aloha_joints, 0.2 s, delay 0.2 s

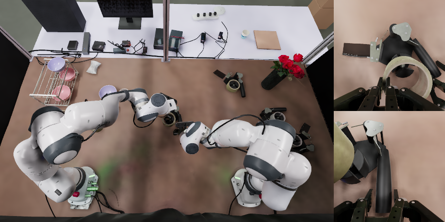R joints 64 24 -10 -134 -93 159 138, 341 -113 26, 56 7 -83, 11 -99 0, 42. L joints -38 23 -17 -113 18 143 -39, 397 20 133, 14 -6 -99, -46 -89 -1, 9. Camera 3 3 1182, 38 -1 -92, 1 -100 1
[-0.664, 0.400, -0.290, -1.979, 0.313, 2.487, -0.676, 0.10, 1.112, 0.414, -0.176, -2.339, -1.628, 2.772, 2.409, 0.48]

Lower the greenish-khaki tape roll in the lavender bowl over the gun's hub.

[-0.672, 0.465, -0.280, -1.913, 0.332, 2.485, -0.689, 0.00, 1.112, 0.414, -0.176, -2.339, -1.628, 2.772, 2.409, 0.48]
